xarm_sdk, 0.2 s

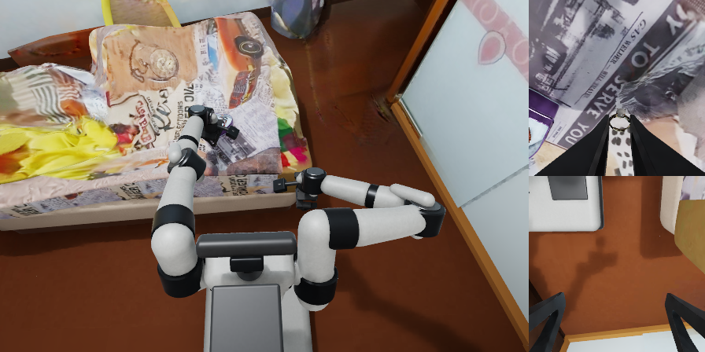R 294 -180 118, -4 0 -100, 100 -2 -4, 89. L 569 155 60, -12 2 -99, -94 31 12, 18. Camera -156 -25 1171, 45 -2 -89, -3 -100 0
right.set_servo_cartesian([294.0, -180.2, 117.8, -177.9, -0.1, 89.1])
right.set_gripper_position(841)
left.set_servo_cartesian([569.2, 154.8, 60.3, 173.3, -1.2, -107.8])
left.set_gripper_position(173)

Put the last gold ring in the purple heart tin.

right.set_gripper_position(847)
left.set_servo_cartesian([569.3, 155.4, 60.8, 173.7, -0.9, -107.4])
left.set_gripper_position(134)
